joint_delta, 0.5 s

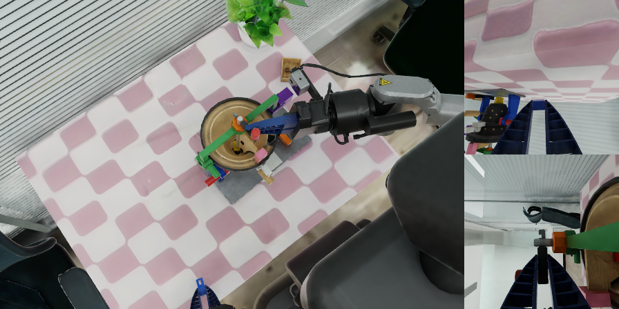R joints -10 -46 37 -110 28 -23 59, 349 13 261, 45 89 1, 4 -1 -100, 14. L joints 59 46 -6 -123 117 7 1, 153 293 63, 69 -25 -68, 28 96 -7, 16. Camera 153 208 1120, 20 -15 -97, -59 -81 0

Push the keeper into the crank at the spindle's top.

R500500500500500500500486 L356446691708646963682484
